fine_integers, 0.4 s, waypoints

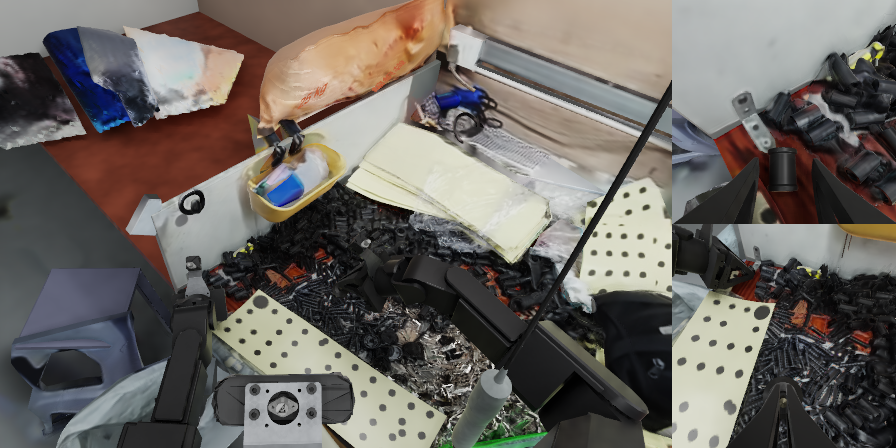R 508 -80 129, 38 73 -57, 88 -47 0, 5. L 561 216 21, 79 11 -60, 14 -99 1, 39. Camera -43 -21 855, 70 -5 -71, -3 -100 3
50761,-7981,12881,-20792,-12504,-10799,458,56138,21582,2135,-27558,-1929,-13737,3886

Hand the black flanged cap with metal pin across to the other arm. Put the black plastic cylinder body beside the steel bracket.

50761,-7980,12882,-20792,-12501,-10801,0,53218,19470,6418,-27798,-821,-14152,4050
